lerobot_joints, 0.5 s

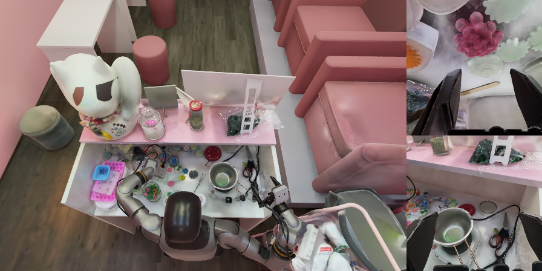R joints 38 -63 -107 -22 81 74 50, 166 -275 331, 88 38 -27, 40 -92 -1, 82. L joints -78 62 -93 6 10 36 -74, 303 262 22, 4 37 -93, -99 14 1, 47. Camera -102 -50 1135, 51 1 -86, 2 -100 1
{"right_j1.pos": 38.0, "right_j2.pos": -63.1, "right_j3.pos": -107.1, "right_j4.pos": -22.4, "right_j5.pos": 81.3, "right_j6.pos": 73.7, "right_j7.pos": 50.4, "right_grip.pos": 100, "left_j1.pos": -77.8, "left_j2.pos": 62.0, "left_j3.pos": -93.4, "left_j4.pos": 5.5, "left_j5.pos": 10.0, "left_j6.pos": 35.9, "left_j7.pos": -73.6, "left_grip.pos": 57}

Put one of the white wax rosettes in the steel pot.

{"right_j1.pos": 38.0, "right_j2.pos": -63.1, "right_j3.pos": -107.1, "right_j4.pos": -22.4, "right_j5.pos": 81.3, "right_j6.pos": 73.7, "right_j7.pos": 50.4, "right_grip.pos": 100, "left_j1.pos": -77.9, "left_j2.pos": 60.8, "left_j3.pos": -96.1, "left_j4.pos": 8.0, "left_j5.pos": 7.6, "left_j6.pos": 35.2, "left_j7.pos": -70.8, "left_grip.pos": 58}
